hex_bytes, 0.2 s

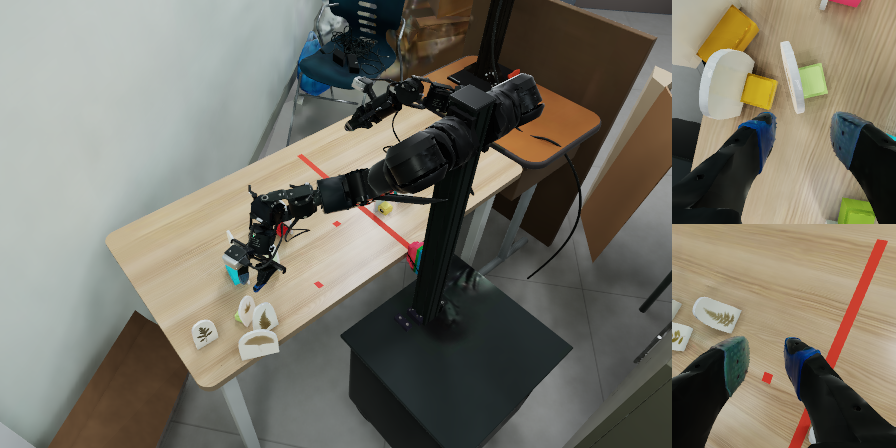R 35 782 1079, -76 64 11, 40 34 85, 20. L -204 940 665, -26 86 -44, -81 6 59, 35. Camera 1048, 0 74 68, 100 0 0

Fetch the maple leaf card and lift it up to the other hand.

77978187F8CF7F5A87B958008008007FF7FF800A51
